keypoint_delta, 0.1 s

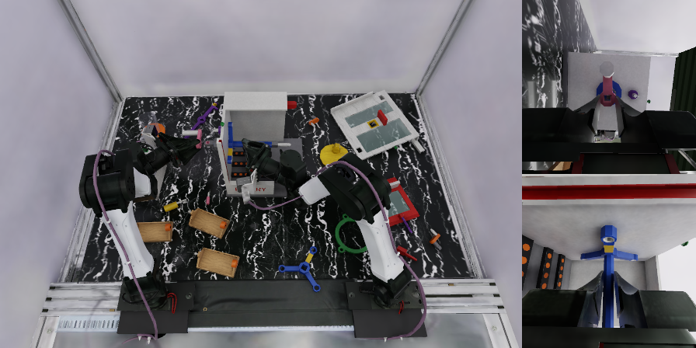R -61 829 602, -87 1 50, -1 -100 1, 18. L -217 832 611, 72 3 70, -1 -100 5, 28. Camera 959, -1 86 52, 100 1 0

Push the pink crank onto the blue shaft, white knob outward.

R491500496500482500500518499 L502497500504527495503472499
